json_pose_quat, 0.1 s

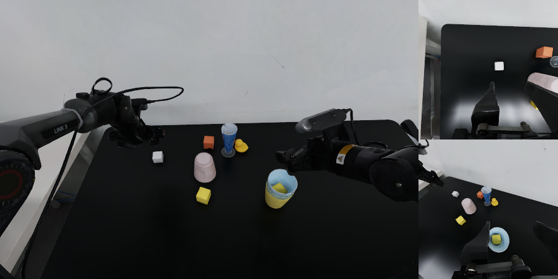R 328 -157 230, 69 30 -66, 39 -92 -1, 83. L 432 238 150, 34 -2 -94, 2 -100 3, 64. Camera 20 33 629, 66 2 -75, -1 -100 -4
{"right": {"position": [0.328, -0.157, 0.230], "rotation": [0.085, -0.894, -0.179, -0.402], "gripper": 0.083}, "left": {"position": [0.432, 0.238, 0.150], "rotation": [0.012, 0.984, 0.014, 0.175], "gripper": 0.064}}

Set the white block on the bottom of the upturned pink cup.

{"right": {"position": [0.311, -0.188, 0.230], "rotation": [0.068, -0.910, -0.155, -0.378]}, "left": {"position": [0.442, 0.238, 0.132], "rotation": [0.005, 0.988, 0.022, 0.154], "gripper": 0.063}}
